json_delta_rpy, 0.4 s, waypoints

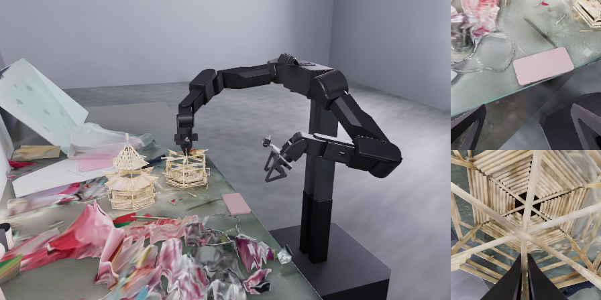R 532 -71 107, 0 -2 -100, 97 -25 0, 6. L 336 343 156, 61 -26 -74, -39 -92 0, 99. Camera 997 1682 791, -33 -88 -34, -94 35 0

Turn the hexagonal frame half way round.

{"right": {"position": {"x": 0.1, "y": 0.9, "z": 2.9}, "rotation": {"roll": 0.5, "pitch": 0.1, "yaw": 0.0}, "grip": 0.00}, "left": {"position": {"x": 0.0, "y": -0.1, "z": -0.3}, "grip": 1.00}}
